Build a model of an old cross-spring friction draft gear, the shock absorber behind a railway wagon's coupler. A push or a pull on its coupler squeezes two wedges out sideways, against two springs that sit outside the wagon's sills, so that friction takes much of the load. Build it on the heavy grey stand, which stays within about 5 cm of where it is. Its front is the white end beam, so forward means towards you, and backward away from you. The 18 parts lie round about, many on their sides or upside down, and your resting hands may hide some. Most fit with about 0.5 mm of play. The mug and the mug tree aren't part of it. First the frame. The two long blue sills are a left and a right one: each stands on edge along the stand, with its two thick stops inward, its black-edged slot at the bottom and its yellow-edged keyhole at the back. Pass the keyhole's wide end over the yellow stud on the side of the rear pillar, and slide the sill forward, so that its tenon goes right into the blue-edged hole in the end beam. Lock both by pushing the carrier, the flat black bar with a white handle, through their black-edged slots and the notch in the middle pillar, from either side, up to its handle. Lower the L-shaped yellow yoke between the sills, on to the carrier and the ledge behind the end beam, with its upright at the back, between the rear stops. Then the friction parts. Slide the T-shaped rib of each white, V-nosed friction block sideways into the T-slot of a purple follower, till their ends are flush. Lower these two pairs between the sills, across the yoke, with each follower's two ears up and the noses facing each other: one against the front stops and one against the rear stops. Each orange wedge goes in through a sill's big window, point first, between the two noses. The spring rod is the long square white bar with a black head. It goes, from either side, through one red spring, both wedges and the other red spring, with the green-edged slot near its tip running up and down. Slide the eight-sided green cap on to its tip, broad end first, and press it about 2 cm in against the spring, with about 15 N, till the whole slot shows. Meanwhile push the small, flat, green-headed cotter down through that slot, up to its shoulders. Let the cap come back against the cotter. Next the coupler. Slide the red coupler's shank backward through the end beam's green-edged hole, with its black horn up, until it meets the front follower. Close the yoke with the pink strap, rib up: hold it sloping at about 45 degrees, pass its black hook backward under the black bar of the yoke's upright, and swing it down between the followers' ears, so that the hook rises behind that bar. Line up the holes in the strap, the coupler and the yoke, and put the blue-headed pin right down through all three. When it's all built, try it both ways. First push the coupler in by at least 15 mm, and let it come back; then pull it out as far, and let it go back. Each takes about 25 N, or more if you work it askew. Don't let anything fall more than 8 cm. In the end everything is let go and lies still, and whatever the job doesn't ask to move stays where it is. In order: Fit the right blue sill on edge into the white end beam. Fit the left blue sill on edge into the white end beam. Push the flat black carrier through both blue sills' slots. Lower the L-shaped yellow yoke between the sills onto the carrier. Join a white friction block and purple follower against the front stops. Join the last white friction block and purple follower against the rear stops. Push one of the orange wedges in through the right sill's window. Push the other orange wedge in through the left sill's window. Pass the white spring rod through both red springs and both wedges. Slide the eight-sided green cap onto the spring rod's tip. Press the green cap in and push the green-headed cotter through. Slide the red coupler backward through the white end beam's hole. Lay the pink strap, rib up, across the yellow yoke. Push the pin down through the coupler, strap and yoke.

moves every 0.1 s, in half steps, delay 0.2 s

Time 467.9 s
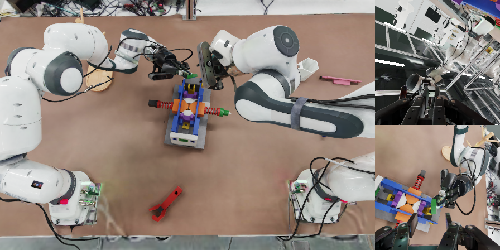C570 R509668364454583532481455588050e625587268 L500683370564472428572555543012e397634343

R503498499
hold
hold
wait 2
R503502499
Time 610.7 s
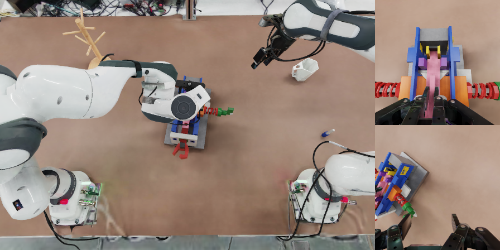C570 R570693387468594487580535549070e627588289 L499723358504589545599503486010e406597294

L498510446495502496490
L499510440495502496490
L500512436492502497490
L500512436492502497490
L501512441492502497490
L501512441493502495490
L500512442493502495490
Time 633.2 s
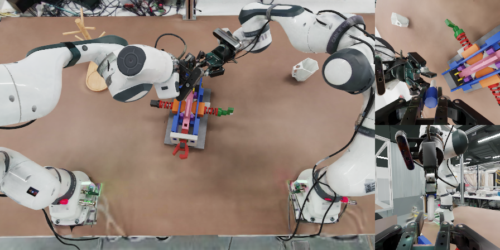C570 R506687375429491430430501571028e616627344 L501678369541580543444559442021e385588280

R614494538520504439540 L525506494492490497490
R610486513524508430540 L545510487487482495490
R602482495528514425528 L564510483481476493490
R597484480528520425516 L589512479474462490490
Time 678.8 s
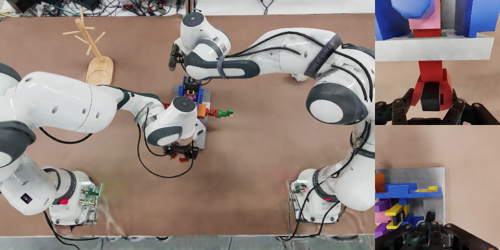C570 R504725390502600499513501599000e592616322 L489735299493596474598503483065e404596295

R505570498 L503498539507502498490
R505570498 L503498539507502498490
R505570498 L503498537507502498490
R505570498 L502498535507502498490
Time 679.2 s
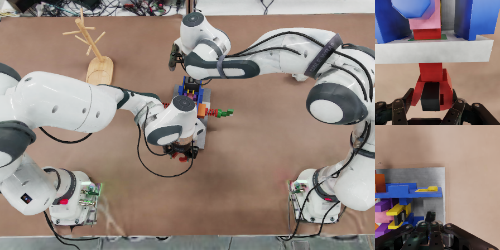C570 R504725390502600499513501599000e592616322 L489735300493596474598502482065e404596295

R505570498 L502498535507502498490
R505570498 L503498533507502498490
R505570498 L503498533507500498490
R505570498 L503498533507500498490
R505570498 L503498533506502500490
R505570498 L503498533506502500490
R505570498 L501498532506502500490
R505570498 L501498532506502500490
R505570498 L501498532506502500490
R505570498 L501498532506502500490
R505570498 L501498532506502500490
R505570498 L501498532506504500490
R505570498 L501498532506504502490
R505570498 L501498532506506502490
R505570498 L501498532506506502490
R505570498 L501498532507508505490
R505570498 L502498530507506505490
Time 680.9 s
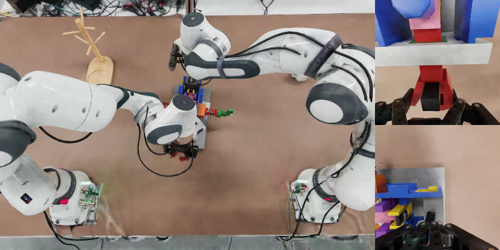C570 R504725390502600499513501599000e592616322 L489735301493596474598502482065e404596295

R505570498 L502498529505506504490
R505570498 L501500509502504505490
R505570498 L501502509
R505570498 L502502507
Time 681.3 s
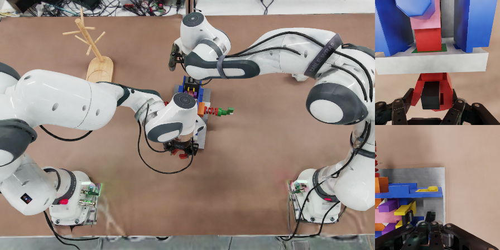C570 R504725390502600499513501599000e592616322 L489735304492597476598503480065e404596295

R505570498 L504502508
R505570498 L504502508
R505570498 L504502506
R505570498 L504502506
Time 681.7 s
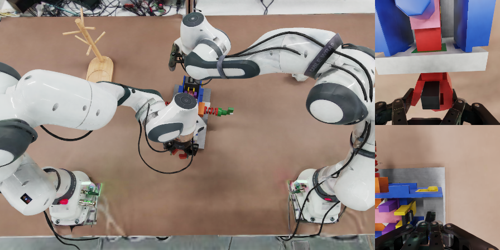C570 R504725390502600499513501599000e592616322 L489735304491597476598504479065e404596295

R505570498 L504502506
R505570498 L504502506
R505570498 L504502506
R505570498 L504502506
R505570498 L504502506
R505560498 L502502505500500500520
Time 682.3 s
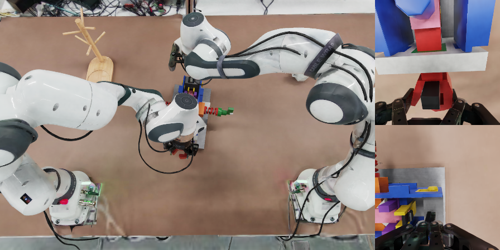C570 R504725390502600499513501599000e592616322 L489735304491597476598504479065e404596295

R503552497 L501500503500500500520
R503540497 L501500503500500500520
R503526499498500499500 L501500498500500500516
R501512498 L498500489
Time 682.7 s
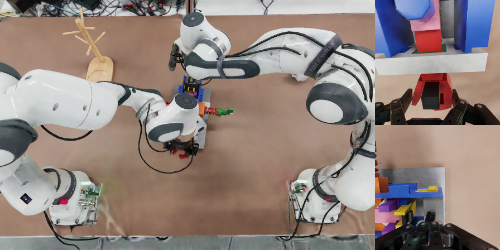C570 R504725390502600499513501599000e592616322 L489734305491597477598504479075e404596295

R501498498 L494498483
R501488498 L494488483
R500476500 L495480483
R500454500 L495460485
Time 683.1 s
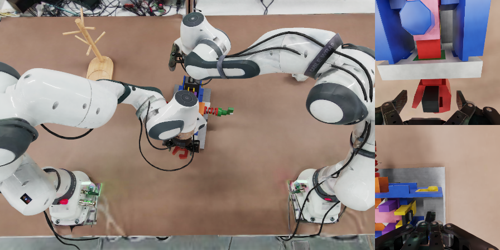C570 R504725390502600498513501599000e592616322 L490734306492597477598504480085e404596295

R502438501 L492444486
R513418499 L484422486
R525404494 L478408485
R544398491 L466396481
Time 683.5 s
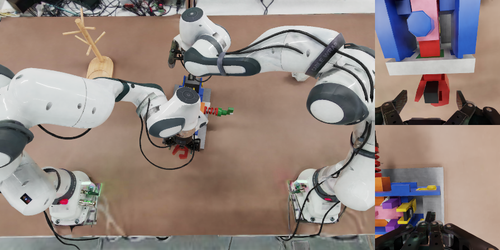C570 R504719392503600499514501599000e593615321 L490727308490597478598505479085e401594292

R559396490 L458390474492498497500
R576404485 L453394472492500497500
R589414479496498505500 L449402471493500495500
R593432474496496505500 L452424469493500495500
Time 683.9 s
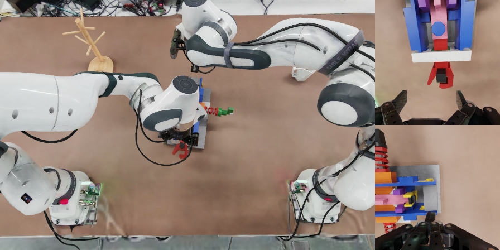C570 R509704393504600500515499599000e597609318 L486711309489597480598506480085e394590285

R590444469496496505500 L454442468493500495500
R574462467494496504500 L462468469491500497500
R557474468494498504500 L469486469491502497500
R534486470493498506500 L479502471491502497500
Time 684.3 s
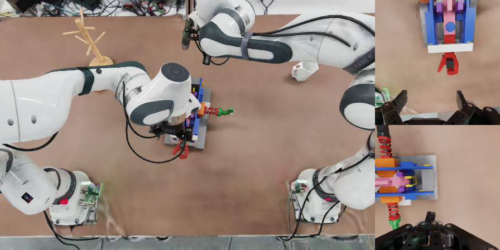C570 R520695393504600501514499599000e603603313 L481699309490598481598506480085e387588277

R520496473493498506500 L487510472491500497500
R512500479495496507500 L489514471491500497500
R509502482495496507500 L491514471491500497500
R506500483495496507500 L491512471491500497500
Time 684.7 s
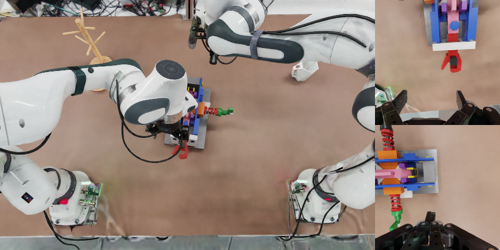C570 R524692392505600500515499599000e607599310 L479696309489598481598506479085e384587275

R506498485495498507500 L493512472491500497500
R504496489498498506500 L494510476492500497500
R503496492 L495506483
R501498496 L499502491
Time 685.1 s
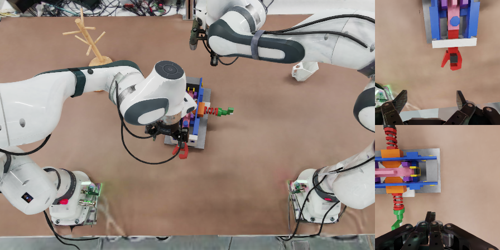C570 R525693390504600498514501599000e607599309 L479697307490597478598505479085e384587275

L503500497
L504500500
R497504503 L506500502
R497502503 L506502502
